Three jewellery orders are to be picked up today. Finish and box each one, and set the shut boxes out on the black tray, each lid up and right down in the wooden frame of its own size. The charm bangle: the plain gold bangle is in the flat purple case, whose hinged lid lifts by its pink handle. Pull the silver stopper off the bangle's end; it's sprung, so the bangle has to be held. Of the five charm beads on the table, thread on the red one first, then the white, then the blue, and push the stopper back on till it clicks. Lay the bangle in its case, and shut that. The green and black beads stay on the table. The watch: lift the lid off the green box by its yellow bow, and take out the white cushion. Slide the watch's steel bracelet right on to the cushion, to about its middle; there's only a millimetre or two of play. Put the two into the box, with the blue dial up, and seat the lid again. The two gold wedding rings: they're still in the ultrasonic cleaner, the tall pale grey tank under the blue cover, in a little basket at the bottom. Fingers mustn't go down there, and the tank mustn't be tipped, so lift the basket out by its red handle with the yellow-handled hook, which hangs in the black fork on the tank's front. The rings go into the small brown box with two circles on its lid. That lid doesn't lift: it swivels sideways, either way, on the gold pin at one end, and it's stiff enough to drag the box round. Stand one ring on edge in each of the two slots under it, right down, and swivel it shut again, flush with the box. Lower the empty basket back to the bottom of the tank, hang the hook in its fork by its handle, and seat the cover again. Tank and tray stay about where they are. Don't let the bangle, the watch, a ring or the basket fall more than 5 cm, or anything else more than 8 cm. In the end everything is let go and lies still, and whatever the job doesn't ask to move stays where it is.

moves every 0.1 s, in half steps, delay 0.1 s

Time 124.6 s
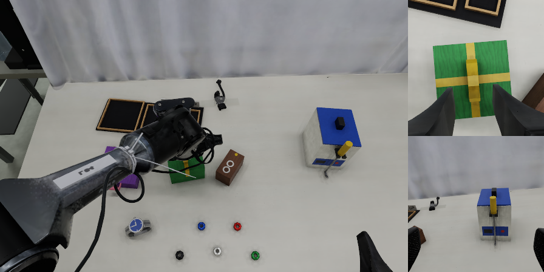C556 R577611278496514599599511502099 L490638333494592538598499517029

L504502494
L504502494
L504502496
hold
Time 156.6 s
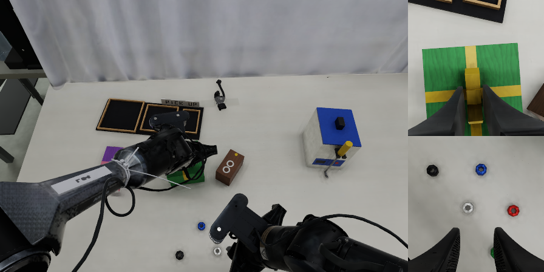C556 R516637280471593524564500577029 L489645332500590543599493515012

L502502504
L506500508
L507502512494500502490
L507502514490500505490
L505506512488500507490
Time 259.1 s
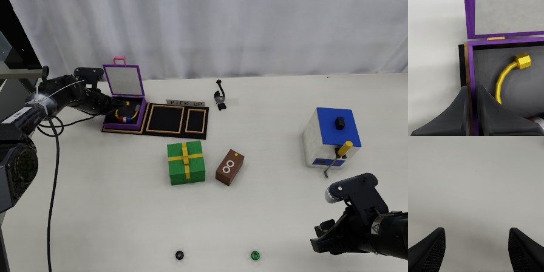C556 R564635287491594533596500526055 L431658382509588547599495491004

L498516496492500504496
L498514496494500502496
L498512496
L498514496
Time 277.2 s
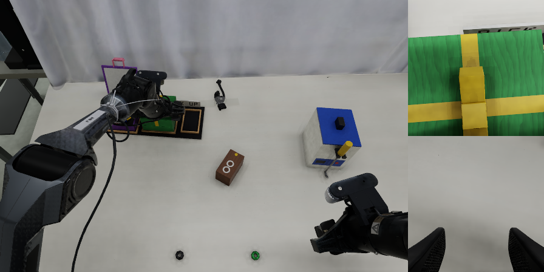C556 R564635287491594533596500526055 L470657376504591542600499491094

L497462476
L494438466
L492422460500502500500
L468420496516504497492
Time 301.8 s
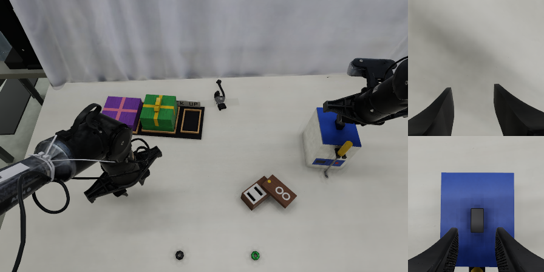C556 R585623344504593538599500489032 L461642312495600504577501564031

hold
hold
R502520508
R507540518
R507554524
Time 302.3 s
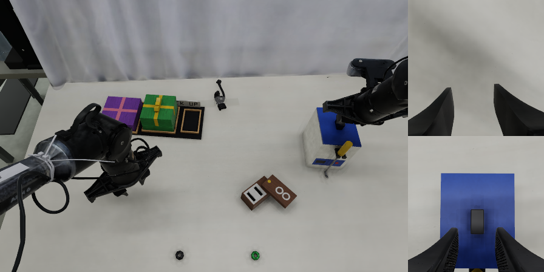C556 R585624345504592538599500489032 L461642312495600504577501564031

R507558522
R507540510
R506524500
R506512494
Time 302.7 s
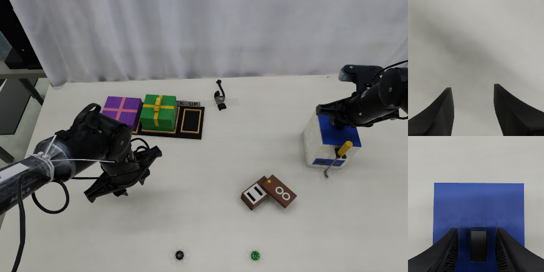C556 R585631349504592538599500489032 L461642312495600504577501564031

R506508494
R506508494
R504506494
R502506496
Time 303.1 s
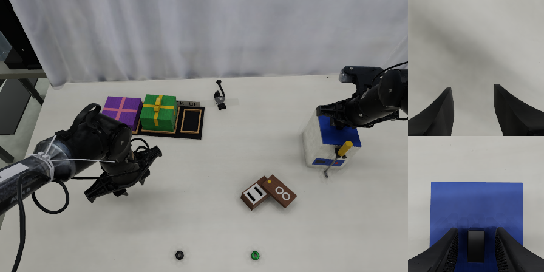C556 R585632349504592538599500489032 L461642312495600504577501564031

R500504496
R500500498500502500475
R500500500500502500475
R500498502500502500488
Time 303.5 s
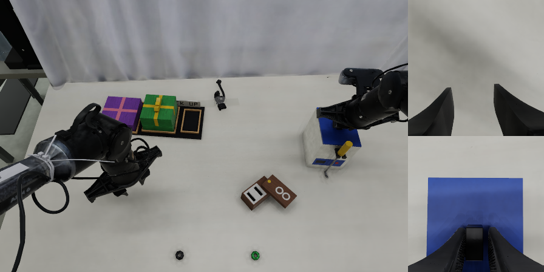C556 R585633348504593537599500489014 L462642312495600504577501564031

R500498502500502500494
R500498502500500500494
R500498502500500500494
R500476502
R500452502
R524422497500498502490
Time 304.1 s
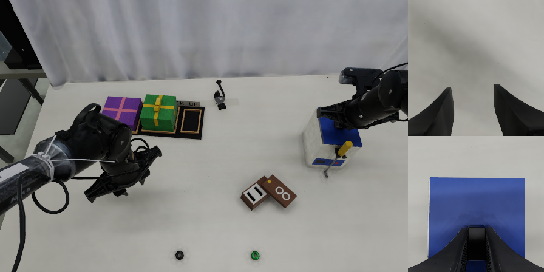C556 R586632348504593537599500489014 L462642312495600504577501564031

R546402492500498506490
R554416451502528502490
R544436414502556500490
R536468382506578498490
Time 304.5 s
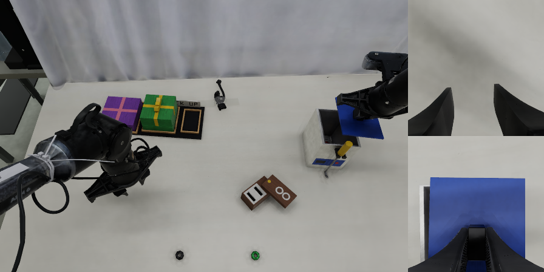C556 R593621345506593536598501481014 L462642312495600504577501564031

R537494370508582496490
R548534387506556498490
R560564411504528500490
R555600449500492502490
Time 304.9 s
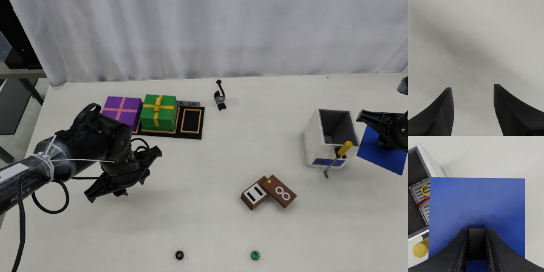C556 R600622325522593530583499445014 L462642312495600504577501564031

R551620475498470504490
R530634498502456504490
R514644507504454502490
R506624506506466500490
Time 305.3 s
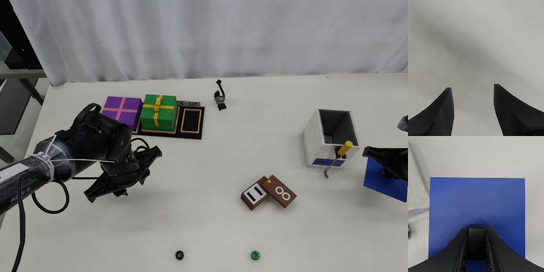C556 R608642319516594531590499457014 L462642312495600504577501564031

R508600504506478498490
R506566504506490498490
R504548506506496498490
R500524504
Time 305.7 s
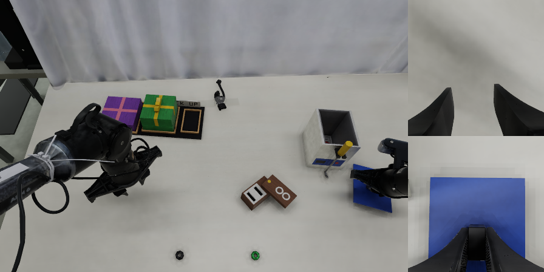C556 R609660319512593534595499469014 L462642312495600504577501564031

R500510502
hold
hold
hold
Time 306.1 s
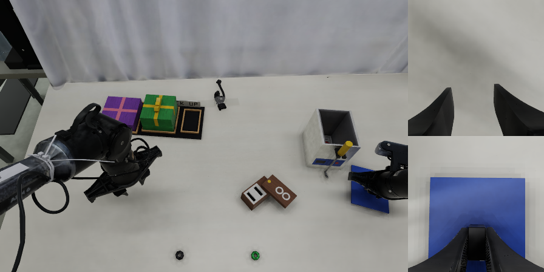C556 R609661319512593535595499469014 L462642312495600504577501564031

hold
hold
hold
hold
R500500500500500500517
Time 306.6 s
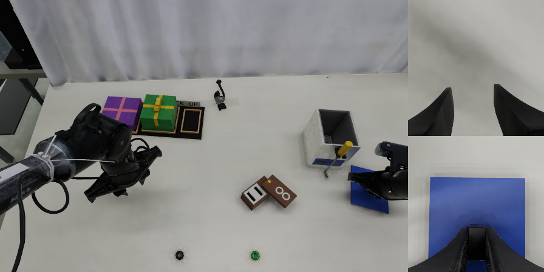C556 R609661319512593535595500469014 L462642312495600504577501564031

R500500500500500500517
R496478492500498500513
R493456482
R471426483504494498500
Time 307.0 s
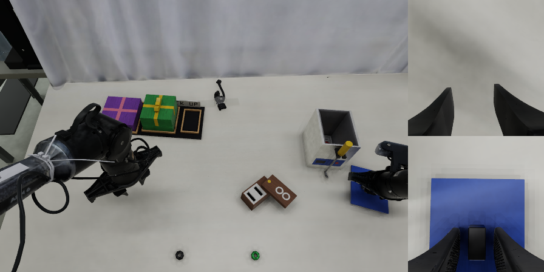C556 R608660319512592536595500469029 L462642312495600504577501564031

R449408487510492497500
R424398496516486497500
R406396505522480495500
R398394509528476493500
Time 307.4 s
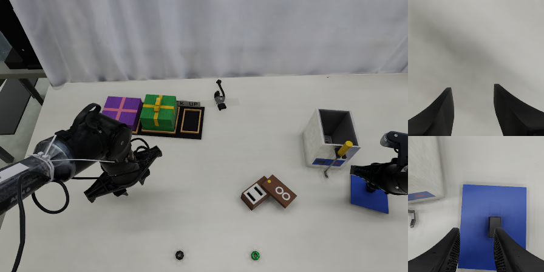C556 R601644319512589545597501474029 L462642312495600504577501564031

R398394509532474490500
R423420520526482493500
R448446533520488495500
R468468534514494497500
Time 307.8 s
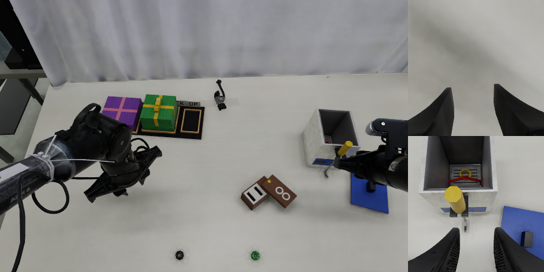C556 R586629321509580560599499487029 L462642312495600504577501564031

R476472533512494499500
R483480523508496500500
R491488516
R493492510
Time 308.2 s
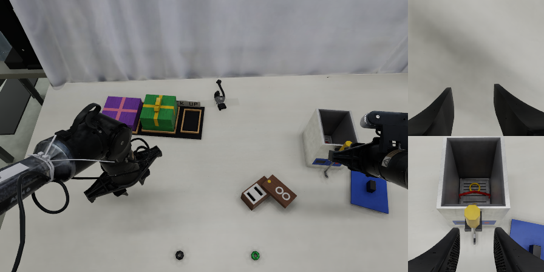C556 R584626324508577563599500488029 L462642312495600504577501564031

R495494510
R495494510
R495494510
R494494508
R498496504
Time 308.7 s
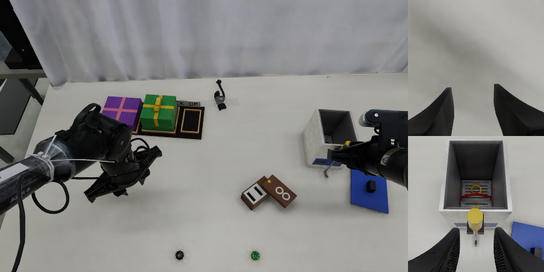C556 R583626325507577564599500489029 L462642312495600504577501564031

hold
hold
hold
R503516514
R507534528500502500500
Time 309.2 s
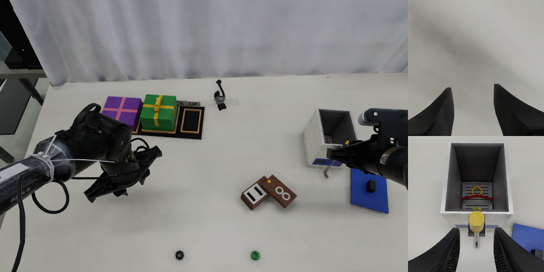C556 R583626326507576564599500489029 L462642312495600504577501564031

R508542536
R508542536
R507524524
R507510512
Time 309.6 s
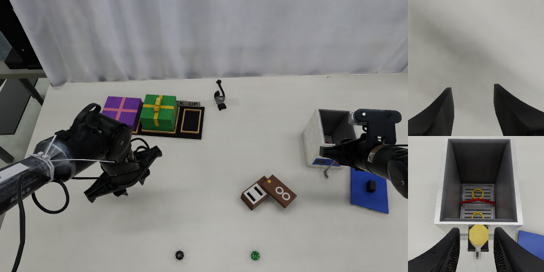C556 R583633331507577564599499489029 L462642312495600504577501564031

R506500504
R506498502
R508498500
R506500500
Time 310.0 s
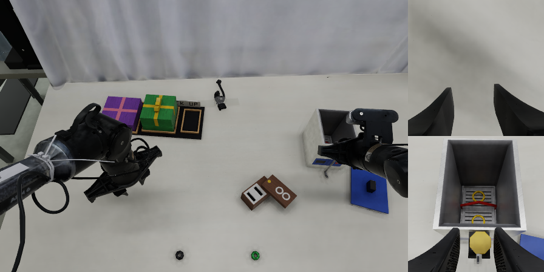C556 R583633332507577564599500489029 L462642312495600504577501564031

R506500500
hold
R502500500500500500478
R502500500500500500478
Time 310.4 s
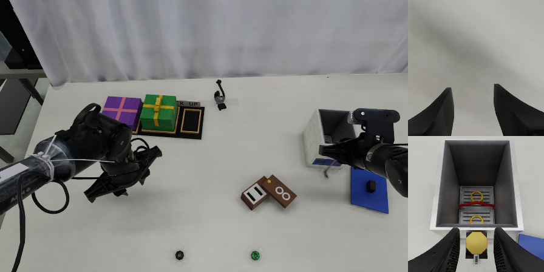C556 R583633332508576564599500488024 L462642312495600504577501564031

R500500500500500500489
R500500500500500500493
R500500500500500500493
R500500500500500500494
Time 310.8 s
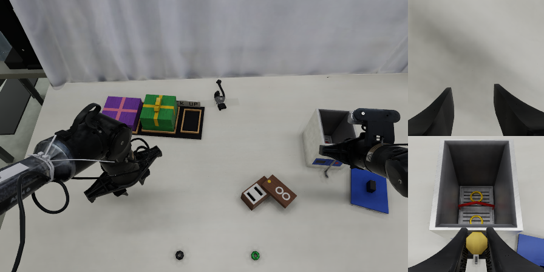C556 R584633332508576564599500488014 L462642312495600504577501564031

R500490500
R500480500
R495458484
R492442464
